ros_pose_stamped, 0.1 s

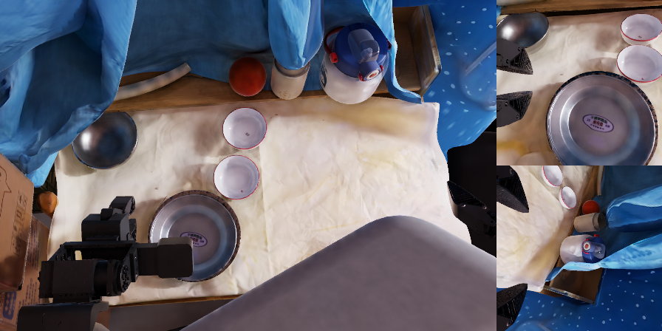R 271 -335 242, 79 22 -57, 26 -97 -1, 92. L 364 177 87, 47 -13 -87, -84 21 -49, 22. Camera 150 26 889, 29 -8 -95, -25 -97 0
right_pose: {position: {x: 0.2709, y: -0.3346, z: 0.2422}, orientation: {x: -0.879, y: -0.115, z: -0.459, w: 0.063}}
right_gripper: {position: 0.0924}
left_pose: {position: {x: 0.3640, y: 0.1772, z: 0.0872}, orientation: {x: -0.593, y: 0.764, z: -0.203, w: 0.152}}
left_gripper: {position: 0.0221}

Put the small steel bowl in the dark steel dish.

left_pose: {position: {x: 0.3926, y: 0.1843, z: 0.0857}, orientation: {x: -0.629, y: 0.737, z: -0.193, w: 0.158}}
left_gripper: {position: 0.0267}
